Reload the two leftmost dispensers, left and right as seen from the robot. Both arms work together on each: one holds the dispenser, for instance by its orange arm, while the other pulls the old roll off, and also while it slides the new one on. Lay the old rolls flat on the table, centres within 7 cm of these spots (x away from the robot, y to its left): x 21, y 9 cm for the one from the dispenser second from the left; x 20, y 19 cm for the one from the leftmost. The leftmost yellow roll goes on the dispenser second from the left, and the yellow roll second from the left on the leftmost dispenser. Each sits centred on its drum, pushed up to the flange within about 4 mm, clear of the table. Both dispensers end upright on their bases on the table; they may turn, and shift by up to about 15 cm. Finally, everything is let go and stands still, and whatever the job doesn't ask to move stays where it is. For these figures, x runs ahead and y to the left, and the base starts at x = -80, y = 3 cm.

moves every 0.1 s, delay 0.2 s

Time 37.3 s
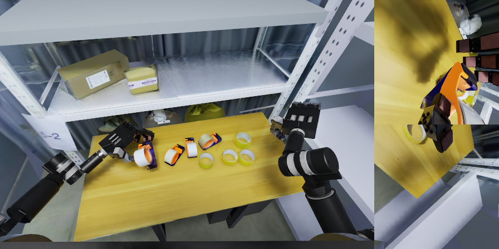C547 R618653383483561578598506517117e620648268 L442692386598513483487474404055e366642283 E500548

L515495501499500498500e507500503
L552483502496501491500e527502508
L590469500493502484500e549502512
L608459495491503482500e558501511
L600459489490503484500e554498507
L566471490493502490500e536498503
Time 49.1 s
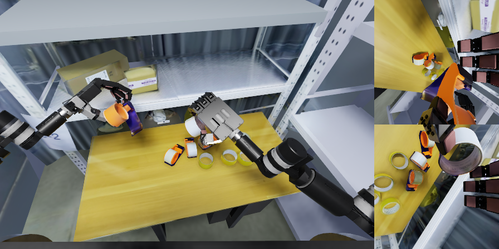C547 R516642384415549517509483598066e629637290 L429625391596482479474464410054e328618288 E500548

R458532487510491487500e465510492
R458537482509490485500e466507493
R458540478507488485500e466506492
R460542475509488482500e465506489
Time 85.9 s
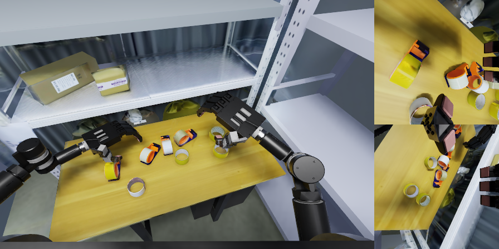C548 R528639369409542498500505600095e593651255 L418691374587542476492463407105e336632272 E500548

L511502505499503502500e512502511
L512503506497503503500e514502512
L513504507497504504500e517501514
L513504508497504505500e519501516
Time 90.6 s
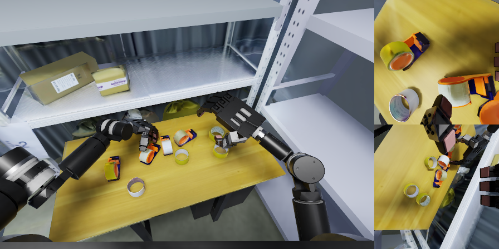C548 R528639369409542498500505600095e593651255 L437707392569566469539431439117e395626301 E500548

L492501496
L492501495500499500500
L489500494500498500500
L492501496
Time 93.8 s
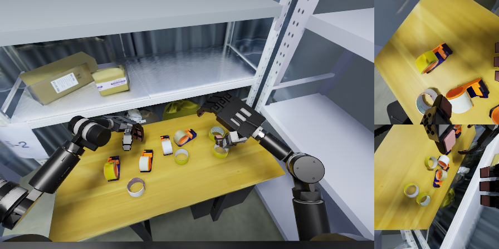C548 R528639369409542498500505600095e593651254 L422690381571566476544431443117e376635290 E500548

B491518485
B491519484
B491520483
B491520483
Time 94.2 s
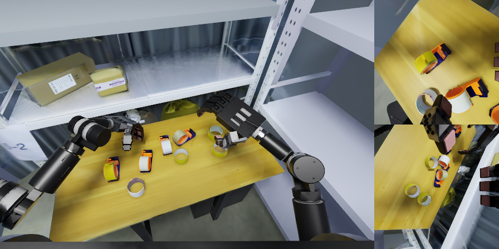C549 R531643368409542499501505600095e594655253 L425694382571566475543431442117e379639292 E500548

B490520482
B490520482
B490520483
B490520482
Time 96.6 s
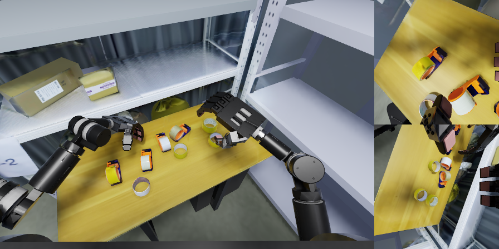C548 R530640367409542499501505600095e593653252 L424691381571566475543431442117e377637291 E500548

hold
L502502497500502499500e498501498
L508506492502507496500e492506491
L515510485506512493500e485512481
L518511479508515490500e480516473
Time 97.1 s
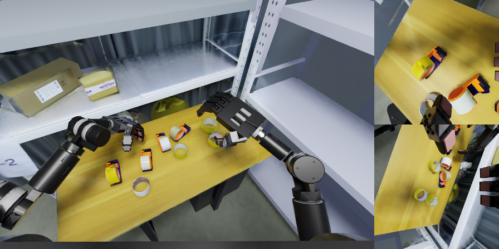C548 R530640367409542499501505600095e593653252 L425692380571565473540431440117e376638289 E500548

L519509475510515489500e478516469
L519504474511513489500e477514467
L516502475510510490500e479512469
L511499481508507491500e484508475
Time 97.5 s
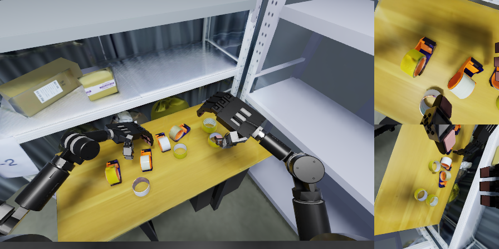C548 R530640367409542499501505600095e593653252 L434695370573558465512438422117e368644278 E500548

L506499487505504495500e490505484
L502500495e496502494
hold
hold
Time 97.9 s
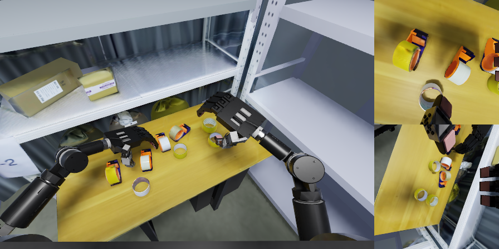C548 R530640367409542499501505600095e593653252 L437695365576555465502444417117e362647270 E500548

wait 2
L501500500e500500499
L503500502502501498500e498500499
L504500505504502496500e496499499
L504501508505502494500e494499499
L504500511507500493500e493499499
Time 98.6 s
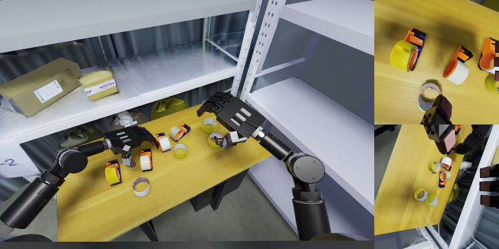C548 R530640367409542499501505600095e593653252 L438695366576555465500446416117e362647270 E500548

L501499514508498493500e492499498
L496500517508497494500e492498499
L491500520507494494500e492498499
L487500520506492495500e493498499
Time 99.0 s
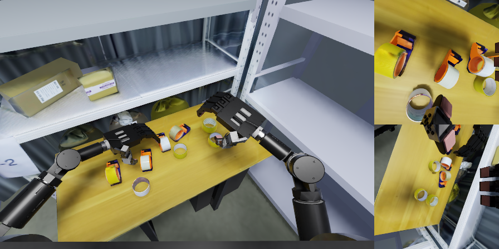C548 R530640367409542499501505600095e593653252 L438695373582551473496459409117e359646269 E500548

L484502519505491497500e493498499
L484503516504492498500e494498499
L486503512502494499500e496499500
L491502507501496499500e498499500
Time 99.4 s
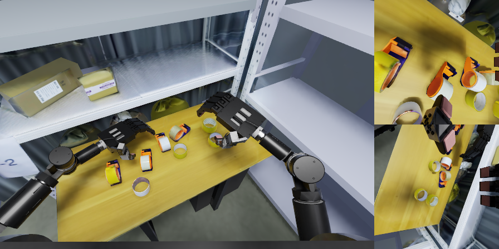C548 R530640367409542499501505600095e593653252 L433695380586549487504466406117e356645269 E500548

L497501502e499500500
hold
hold
hold
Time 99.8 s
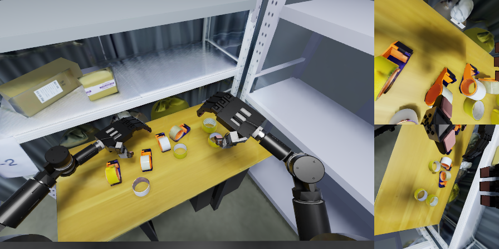C548 R530640367409542499501505600095e593653252 L430696383587548492508468406117e355645269 E500548

hold
L500506500500500500495
L500512500500500500495
L500514500
L500514500
L501508500
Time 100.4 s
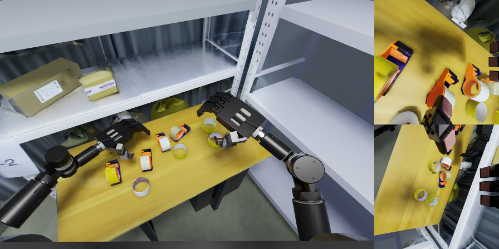C548 R530640367409542499501505600095e593653252 L429699383587549492509468405112e357646268 E500548

L501508500499501499494
L500513500500501500494
L500514501
L500514500
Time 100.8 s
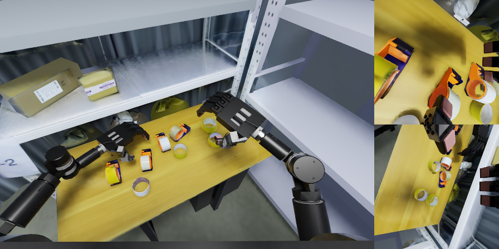C548 R530640367409542499501505600095e593653252 L429704383587548491508468406106e361647268 E500548

L500508500
L501508500
L501512500
L501513500
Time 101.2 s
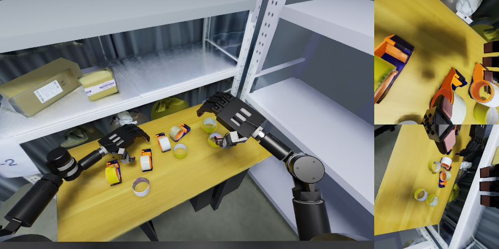C548 R530640367409542499501505600095e593653252 L429709383587548491508468406106e365647269 E500548

L500510500
L500510500
L501513500
L501514500
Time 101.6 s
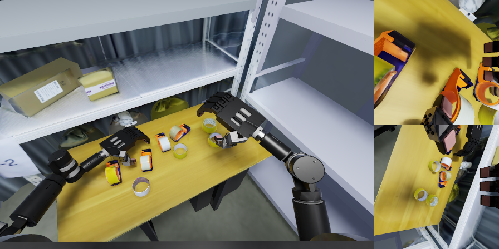C548 R530640367409542499501505600095e593653252 L429714383587548491508468406106e369647271 E500548

L501513500
L501508500
L502508501
L502512502
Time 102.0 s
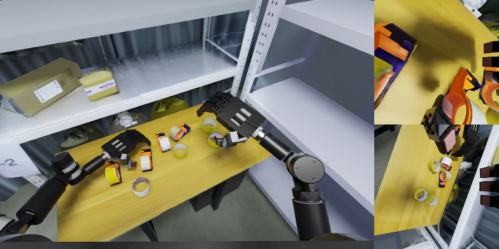C548 R530640367409542499501505600095e593653252 L429720383587548491508468406106e373647273 E500548

L503509502
L506506503
L508506505
L509502506499500500494
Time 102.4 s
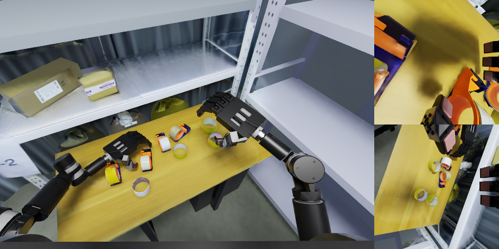C548 R530640367409542499501505600095e593653252 L430724383587548491508468406106e376645277 E500548

L508499505499500500494
L507500505
L507500505500500500495
L505499503500500499486
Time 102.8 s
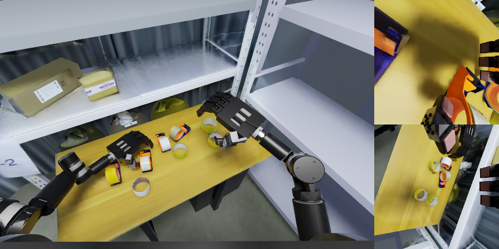C548 R530640367409542499501505600095e593653252 L434725386587548490508467406099e380643282 E500548

L501500501500500499491
hold
hold
hold
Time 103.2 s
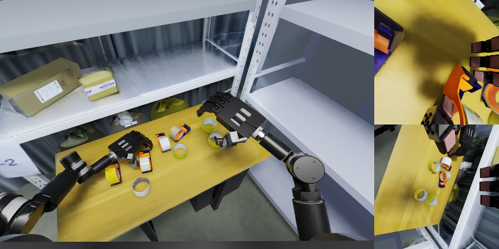C548 R530640367409542499501505600095e593653252 L435725386587548490508467406085e382641285 E500548

L501499500500500500489
L501499500500500500489
hold
hold
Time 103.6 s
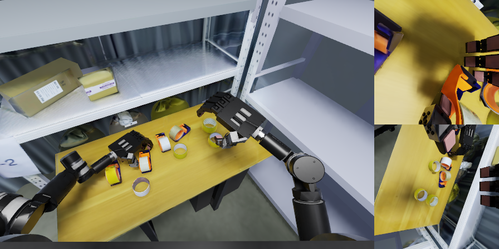C548 R530640367409542499501505600095e593653252 L435725387587548490508467406075e382641285 E500548

hold
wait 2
L500500500500500500488
L500500500500500500488
hold
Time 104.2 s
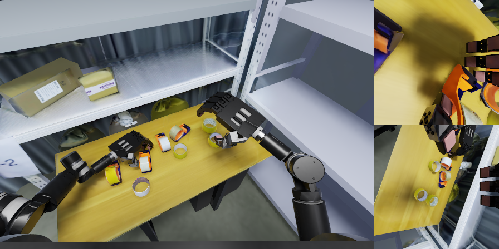C548 R530640367409542499501505600095e593653252 L435725386587548490507467406069e382641285 E500548

hold
hold
hold
hold
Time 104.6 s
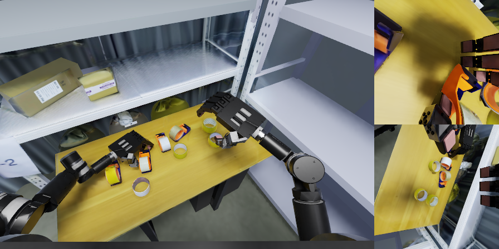C548 R530640367409542499501505600095e593653252 L435725387587548490507467406063e382641285 E500548

L500500500500500500492
L500500500500500500492
hold
hold
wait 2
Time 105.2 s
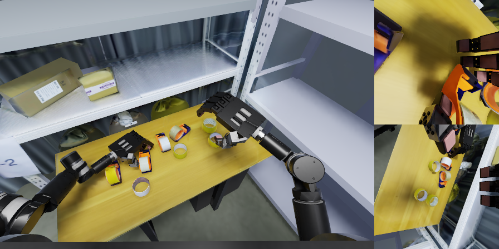C548 R530640367409542499501505600095e593653252 L435725386587547490507467406055e382641284 E500548

hold
L500495500
L500490500
L499483499501500498500
L500476499502500495500
L500469500502500491500
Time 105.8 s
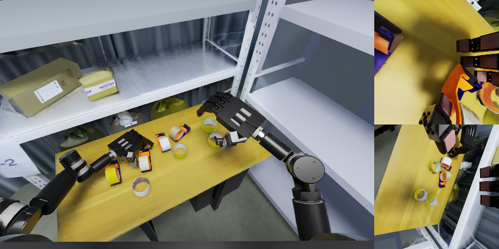C548 R530640367409542499501505600095e593653252 L435721387588547491507467406055e379643281 E500548

L500464500502500487500
L501462500503500486500
L501461500503500485500
L501467501503500485500
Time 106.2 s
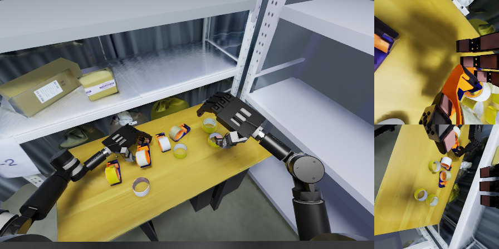C548 R530640367409542499501505600095e593653252 L436707387594533492502469405055e374646276 E500548

L501474501502500486500
L501486500501500492500
L500497501
hold
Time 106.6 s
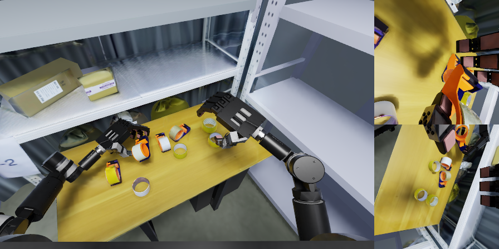C548 R530640367409542499501505600095e593653252 L436695387599514492496473404055e373646275 E500548

hold
hold
hold
L536492496497502496500e514502499
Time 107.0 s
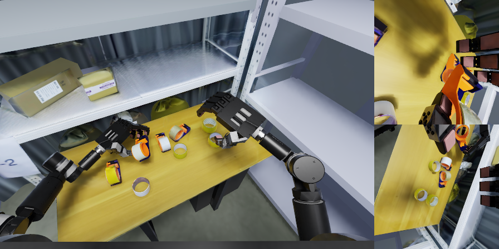C548 R530640367409542499501505600095e593653252 L436694387599513492496473404055e378646275 E500548

L612470484490507486500e547504500
L662447469487511479500e571502500
L600463478493507487500e544499500
L557475484496505492500e526498500
L532485491497503495500e515498500
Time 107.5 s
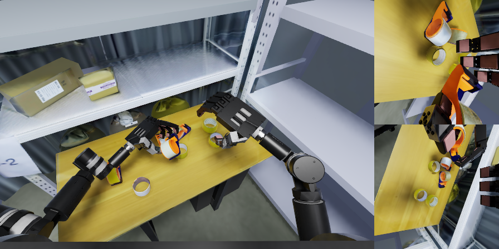C548 R531640367409542500502505600095e593653252 L480681379598491482480463409055e391647275 E500548

L511494497
hold
hold
hold
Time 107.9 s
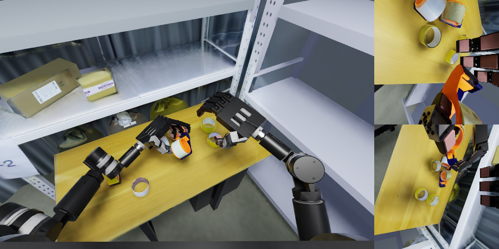C548 R530640367409542499501505600095e592652251 L490676376597485480475461411055e397646275 E500548

hold
R496505499499501499500e495500497
R487518498496505498500e482499488
R476531494494508498500e468497476
R468535488494509497500e460494468
R466529484496509496500e459490467
R469519483498507496500e465489471
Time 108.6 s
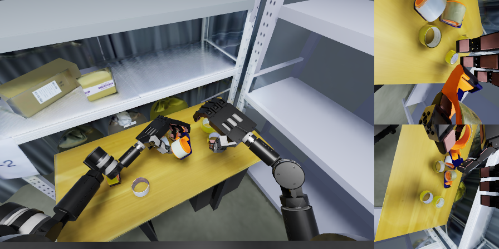C548 R524650366411545505511510599095e584652246 L490676376597485480475461411055e397646275 E500548

R479510487498504498500e477492482
R491503495e491496493
R498500499
hold
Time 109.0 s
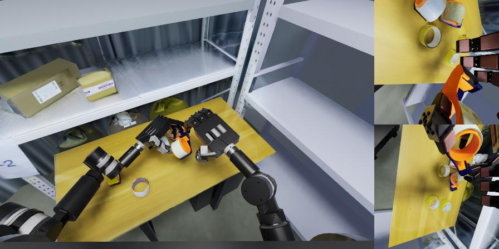C548 R514657360414549512521513597095e572648235 L490676376597485480475461411055e397646275 E500548

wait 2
R495504499500499499500
R490508499
R489508499499498499500
R489508498
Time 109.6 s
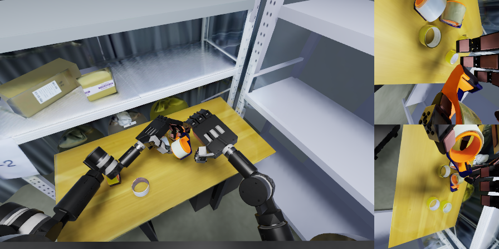C548 R513658360414550511520513597095e571648235 L490676376597485480475461411055e397646275 E500548

R489508498
R488508498
R488508498
R492506498e504502501
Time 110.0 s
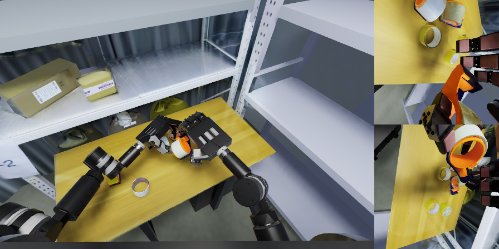C548 R508662360414551509519514597095e571648236 L490676376597485480475461411055e397646275 E500548

R493504500e504502503
R492504502
R493502504501500500495
R496500505500500500495
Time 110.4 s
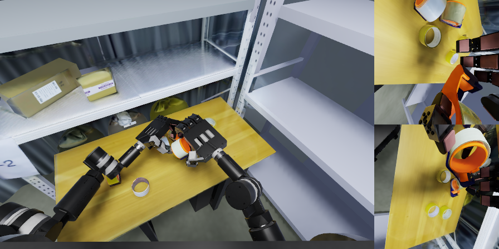C548 R504664359414551509519514597095e571648236 L490676376597485480475461411055e397646275 E500548

R498500503500500499494
R499500501500500500493
hold
hold
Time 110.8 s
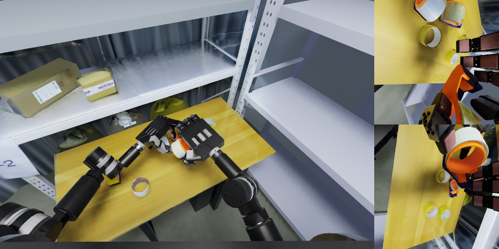C548 R503664361415551510519513597083e570647238 L490676376597485480475461411055e397646275 E500548

hold
hold
R500500500500500500491
R500500500500500500491
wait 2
